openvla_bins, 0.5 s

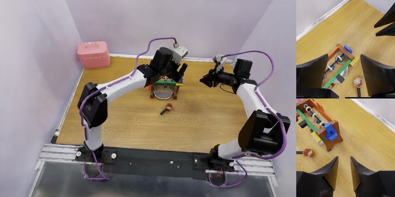R 302 -112 840, -66 -35 66, 70 -59 39, 29. L 152 -150 806, 70 -31 65, 65 65 -38, 75. Camera 843, 2 -54 -84

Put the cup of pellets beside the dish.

128 128 128 128 128 128 88 124 113 134 122 127 132 221
